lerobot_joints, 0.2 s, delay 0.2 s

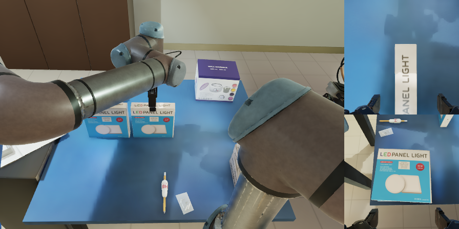R joints 37 -93 98 -81 -79 37, 388 -520 285, 0 30 -95, 100 -2 -1, 87. L joints 53 -62 75 -104 -90 233, 623 -2 191, 0 1 -100, -100 0 0, 88. Camera -116 -31 837, 72 -5 -69, -3 -100 4
{"right_j1.pos": 36.9, "right_j2.pos": -92.6, "right_j3.pos": 98.0, "right_j4.pos": -80.9, "right_j5.pos": -79.0, "right_j6.pos": 37.2, "right_grip.pos": 99, "left_j1.pos": 52.7, "left_j2.pos": -61.7, "left_j3.pos": 75.4, "left_j4.pos": -103.7, "left_j5.pos": -90.3, "left_j6.pos": 233.4, "left_grip.pos": 100}

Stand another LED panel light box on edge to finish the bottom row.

{"right_j1.pos": 36.9, "right_j2.pos": -92.6, "right_j3.pos": 98.0, "right_j4.pos": -80.9, "right_j5.pos": -79.0, "right_j6.pos": 37.2, "right_grip.pos": 100, "left_j1.pos": 50.0, "left_j2.pos": -70.0, "left_j3.pos": 77.6, "left_j4.pos": -98.1, "left_j5.pos": -90.5, "left_j6.pos": 230.7, "left_grip.pos": 100}
